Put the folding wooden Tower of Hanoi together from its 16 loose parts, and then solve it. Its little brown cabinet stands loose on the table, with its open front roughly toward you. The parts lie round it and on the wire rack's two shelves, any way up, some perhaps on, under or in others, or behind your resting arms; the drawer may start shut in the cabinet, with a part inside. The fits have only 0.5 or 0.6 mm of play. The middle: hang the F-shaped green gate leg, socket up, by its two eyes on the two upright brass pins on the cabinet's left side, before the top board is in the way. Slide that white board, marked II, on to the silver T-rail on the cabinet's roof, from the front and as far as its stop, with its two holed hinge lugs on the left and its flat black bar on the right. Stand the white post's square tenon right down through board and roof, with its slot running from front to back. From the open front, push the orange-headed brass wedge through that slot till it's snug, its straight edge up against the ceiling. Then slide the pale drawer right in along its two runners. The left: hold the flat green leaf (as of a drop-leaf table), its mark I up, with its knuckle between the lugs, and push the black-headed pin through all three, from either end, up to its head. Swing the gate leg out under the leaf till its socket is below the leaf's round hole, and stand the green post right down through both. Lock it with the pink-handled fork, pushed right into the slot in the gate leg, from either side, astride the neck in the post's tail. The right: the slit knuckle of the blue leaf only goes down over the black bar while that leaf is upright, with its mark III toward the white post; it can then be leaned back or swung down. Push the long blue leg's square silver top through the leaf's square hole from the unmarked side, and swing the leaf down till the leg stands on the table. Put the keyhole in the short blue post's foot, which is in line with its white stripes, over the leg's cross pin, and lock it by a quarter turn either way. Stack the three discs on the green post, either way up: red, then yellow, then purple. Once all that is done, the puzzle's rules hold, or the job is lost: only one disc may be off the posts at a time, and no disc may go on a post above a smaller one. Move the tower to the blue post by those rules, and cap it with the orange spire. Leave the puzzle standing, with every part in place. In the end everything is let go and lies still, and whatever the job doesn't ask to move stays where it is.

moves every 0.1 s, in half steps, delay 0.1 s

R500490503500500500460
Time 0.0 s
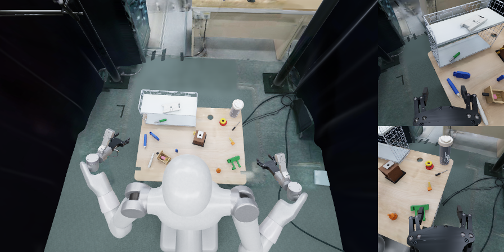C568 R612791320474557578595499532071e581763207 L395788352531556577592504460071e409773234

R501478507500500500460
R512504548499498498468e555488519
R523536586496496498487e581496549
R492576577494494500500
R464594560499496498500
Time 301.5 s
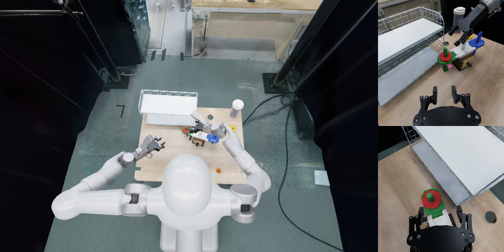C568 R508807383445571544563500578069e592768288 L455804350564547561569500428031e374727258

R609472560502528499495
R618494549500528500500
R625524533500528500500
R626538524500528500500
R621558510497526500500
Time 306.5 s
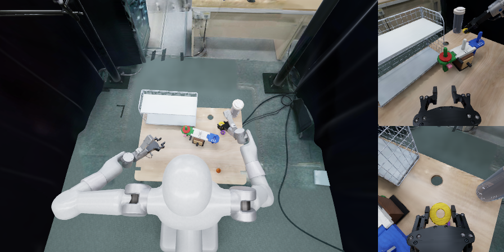C568 R551824390465571561587500549046e595772274 L455804350564547561569500428031e374727258

R369446485503470500490
R368450484501470502490
R369452485501470502490
R367454482501470502490
R368460481503470500490e456502548
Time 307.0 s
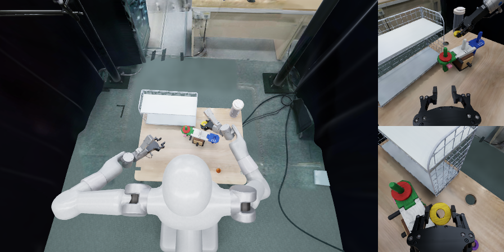C568 R518814385450571550571500570046e590772282 L455804350564547561569500428031e374727258

R368466481503470500490e451500550
R385480479500474503490
R408490484500476500490
R445504491502486499490
R469510495500494500490
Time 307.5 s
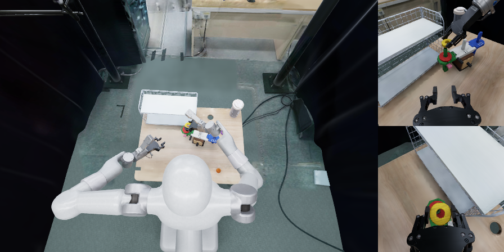C568 R493810381441570539555499584046e582772291 L455804350564547561569500428031e374727258

R490512498
R496504498
hold
hold
R501506502
R501512502
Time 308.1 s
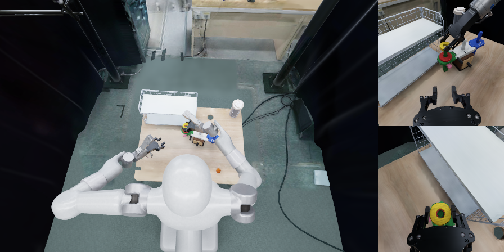C568 R492811380441571539554500584046e580772292 L455804350564547561569500428031e374727258

R501522502
R499530498
R500546497
R500558497
R502548496
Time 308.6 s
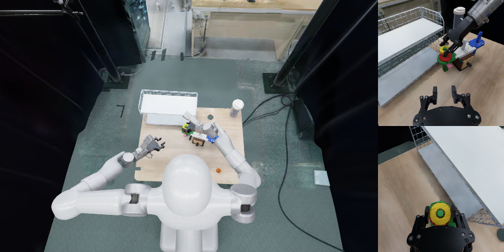C568 R492821381440570539554500584046e579773291 L455804350564547561569500428031e374727258

R502532496
R502516499
R500508497
hold
hold
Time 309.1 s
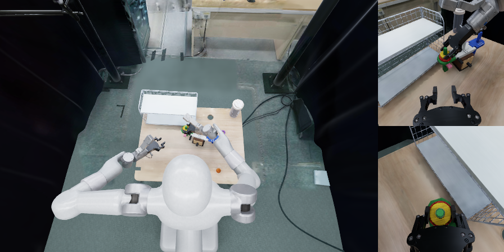C568 R492823381441571539554500584046e579773291 L455804350564547561569500428031e374727258

hold
R500502500499500498518
R500502500499500498518
R500500500500500500516
hold
hold
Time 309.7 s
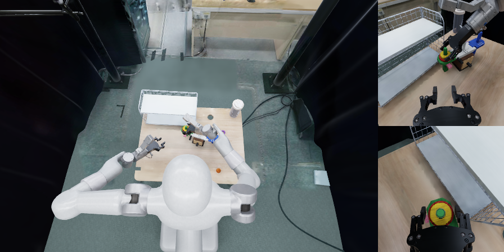C568 R492823380441571538554500584063e579773290 L455804350564547561569500428031e374727258

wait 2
R506496498
R509490495
R521478487
R528466481
R544458478
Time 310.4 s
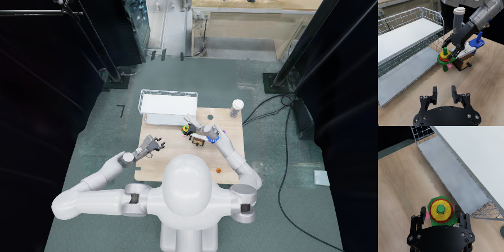C568 R495819378441571538554500584063e583772289 L455804350564547561569500428031e374727258

R552454474
R580458498500504497500
R603464520500506497500
R620470545502512499490
R623470558502514499490
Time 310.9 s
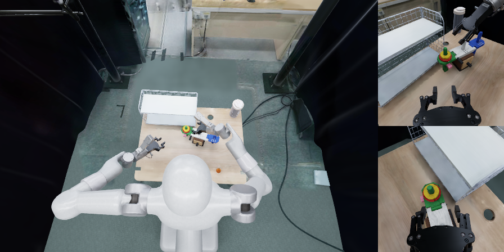C568 R515809379442571541557500582060e595768285 L455804350564547561569500428031e374727258

R625480557500516500493
R627482557502518499500
R631500543500520497500
R632510535500522500500e520494477
R627542513498524501500e513508460
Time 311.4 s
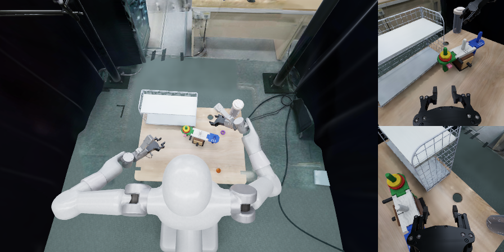C568 R546806392449571550569499572053e603763281 L455804350564547561569500428031e374727258

R617566495498526501500
R594594472497524500500
R577608458497524500500
R544620441496522501500
R521622435496520501500
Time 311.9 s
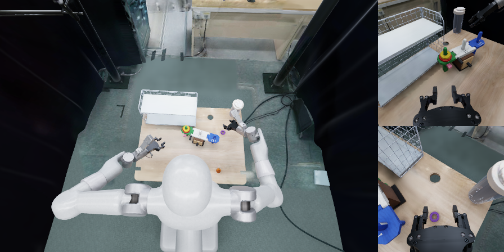C568 R569826387462570560583498555053e604767269 L455804350564547561569500428031e374727258

R498606439496514501500
R489588447496510501500e467534458
R488556473498506501500e471526478
R488538489
R496516501
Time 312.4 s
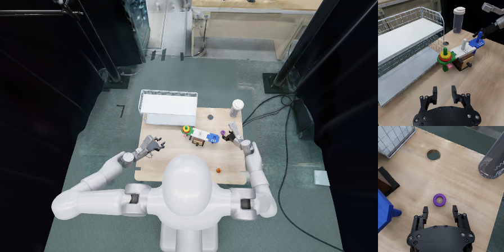C568 R568845378466570562588499548053e598773260 L455804350564547561569500428031e374727258

R497506503
hold
hold
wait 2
R495508507
R492518515
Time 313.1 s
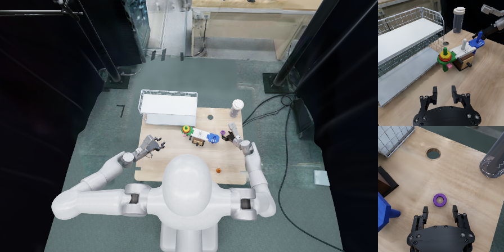C568 R567847379466571562588499548053e596774262 L455804350564547561569500428031e374727258

R485524523
R482528528
R484524527
R487518522
R492510515
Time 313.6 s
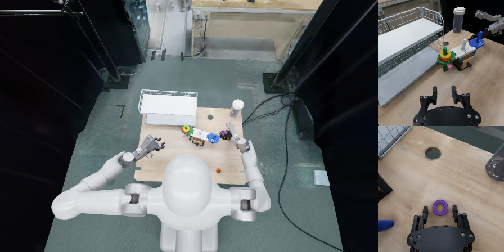C568 R564853384466571562588499548053e593776267 L455804350564547561569500428031e374727258

R494506508
R497504505500502500460
R498502501500502500460
R500500500498500501460
R502500499498500501466
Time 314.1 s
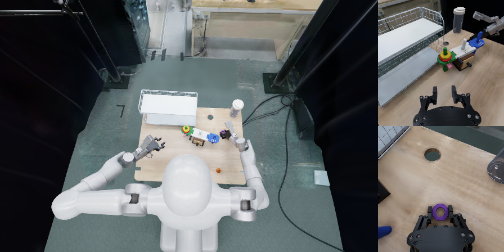C568 R563854385466571562588500548035e591776269 L455804350564547561569500428031e374727258

R502500499500500500466
R503500500500500500466
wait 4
R502494499
R500486500
R500466500
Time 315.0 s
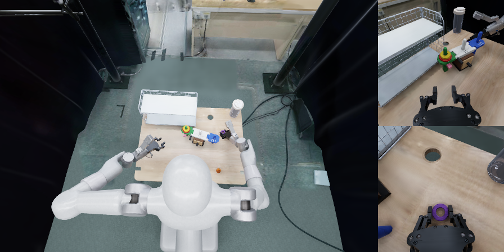C568 R563852385466571562588500548035e592776269 L455804350564547561569500428031e374727258

R502450499
R485432505502496499490
R468424509502490499490
R435414513500486500490
R412408514500482500490
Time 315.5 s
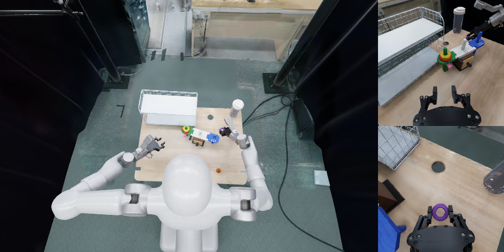C568 R555834386462572559584500554035e594774270 L455804350564547561569500428031e374727258

R390410510504480502490
R385416506504480502490e473508531
R378426499501480502490
R373426495503480503490
R370434490503478500490
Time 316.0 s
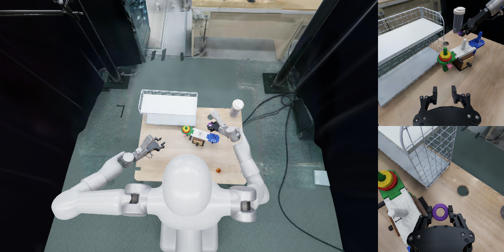C568 R529817386453571553575500566035e590774277 L455804350564547561569500428031e374727258

R371440487503478500490
R369450485503476503490
R371458484501476502490
R395484484501476502490
R413502487501476502490
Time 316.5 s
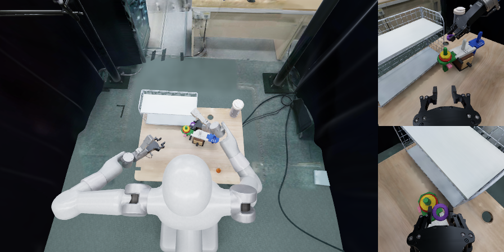C568 R498808381443570542559500580035e582774287 L455804350564547561569500428031e374727258

R454520492500486500490
R473518496500494500490
R493514498
R496504498
hold
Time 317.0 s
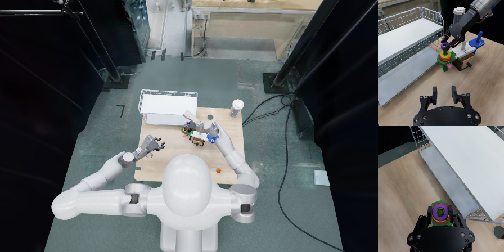C568 R492811380440571538554500584035e578774290 L455804350564547561569500428031e374727258

hold
R498504501
R498510501
R499518498
R499522498
R499534498
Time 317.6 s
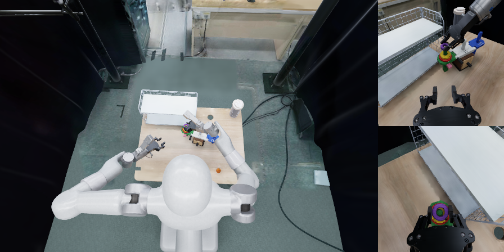C568 R492814381440570539554500584035e578774290 L455804350564547561569500428031e374727258

R499540498
R499536496
R499524496
R499512498
R499506498
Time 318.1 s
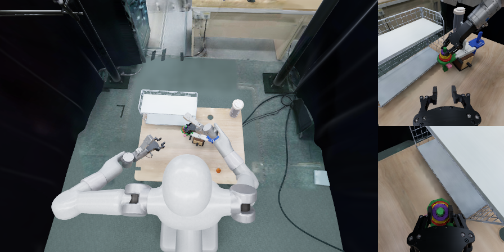C568 R492821381440571538554500584035e577775289 L455804350564547561569500428031e374727258

hold
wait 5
R500500500501500502518
R500500500501500502518
R502500499500500500516
hold
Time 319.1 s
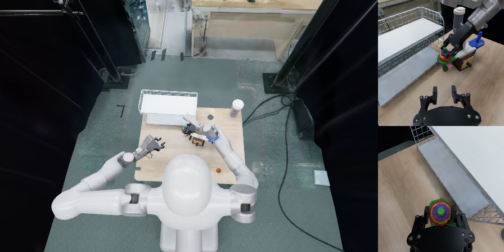C568 R492821380440570539554500584052e577775288 L455804350564547561569500428031e374727258

hold
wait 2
R507494499
R512488495
R521476487
R530468480
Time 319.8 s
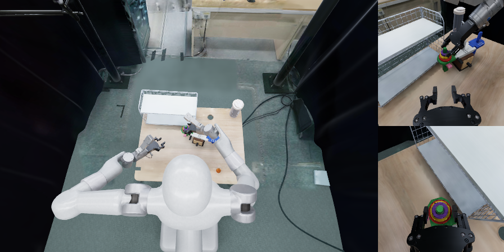C568 R494818379440570539554500584052e579775288 L455804350564547561569500428031e374727258

R528470481
R522478486
R506494495
R497506503
R494508502
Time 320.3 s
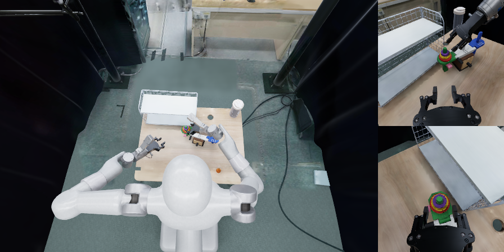C568 R498814377440570539554500584052e583774286 L455804350564547561569500428031e374727258

R496502501
hold
hold
R488510508500502497500
R479520513
R472524513
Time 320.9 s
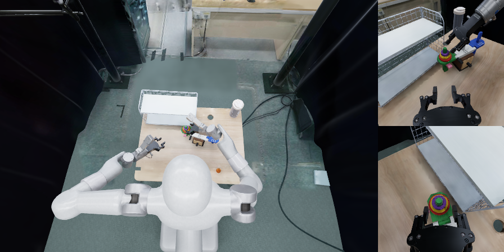C568 R496817378442571539555499584052e581775287 L455804350564547561569500428031e374727258

R475524514
R482518510
R487512506
R495504504500502500460
R498500501500500500460
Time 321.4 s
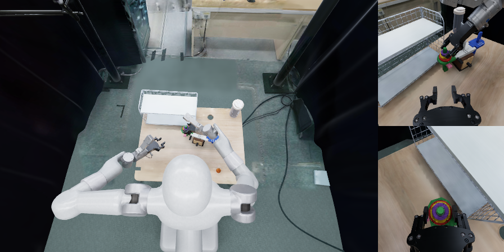C568 R492821380442571540555499583040e577775289 L455804350564547561569500428031e374727258

R499500498500500500461
R500500500500500500466
R500502500500500500466
R500502500500500500466
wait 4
R499494498
R499488498
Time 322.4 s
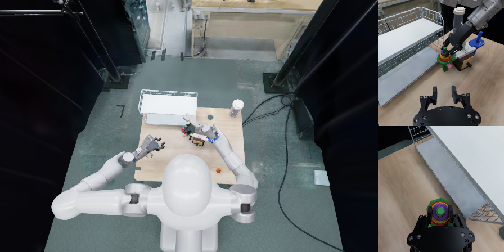C568 R492821380442571540555499583035e577775289 L455804350564547561569500428031e374727258

R500468500
R501452502
R501436504
R501432504
R533448490
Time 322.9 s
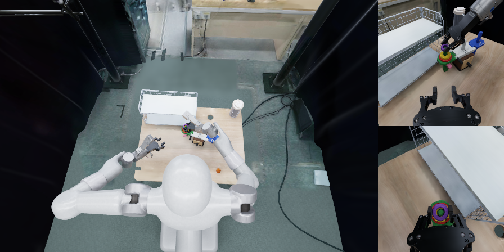C568 R492810380442571539555499583035e580774289 L455804350564547561569500428031e374727258

R566470475
R603494470
R617500471
R627504473
R627506470
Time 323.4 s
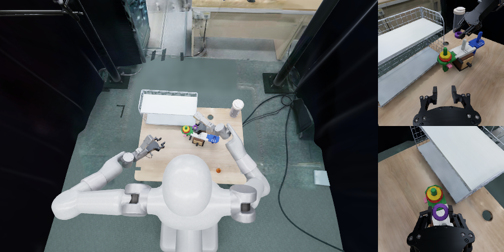C568 R514805374441570540555499584035e595770280 L455804350564547561569500428031e374727258

R623512466
R618514463
R597522462
R578528465497500500490e529482444
R545528475e511496464
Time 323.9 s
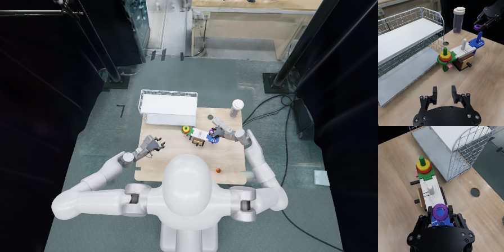C568 R539807366441570539554499584035e609763267 L455804350564547561569500428031e374727258

R525528486
R508514494
R506506498
hold
hold
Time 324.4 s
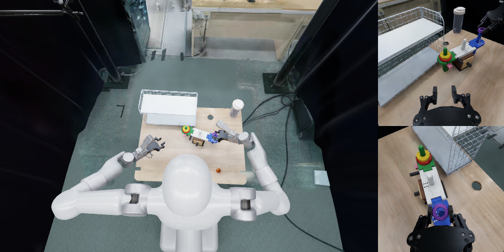C568 R541811364441570539555500584035e609763263 L455804350564547561569500428031e374727258

R504504502
R504508505
R503516503
R498520501
R500532500
R499546498
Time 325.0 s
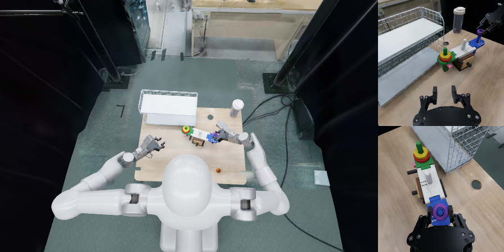C568 R542815365441570539555499584035e609764263 L455804350564547561569500428031e374727258

R497554497
R497554497
R497540497
R497526497
R497510500
